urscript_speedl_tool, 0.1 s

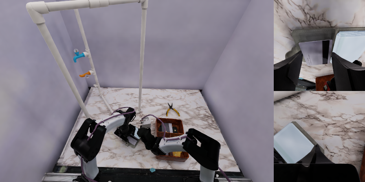R 50 801 393, -19 45 87, 98 -1 22, 0. L -43 808 342, 1 100 3, 54 -3 84, 53. Camera 834, 1 71 71, 100 -1 0

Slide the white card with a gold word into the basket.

speedl(in_tool([-0.001, 0.004, -0.001, 0.00, 0.00, 0.00]), a=5) # right
rq_move(255) # right
speedl(in_tool([-0.003, 0.002, -0.001, 0.00, 0.00, 0.00]), a=5) # left
rq_move(117) # left
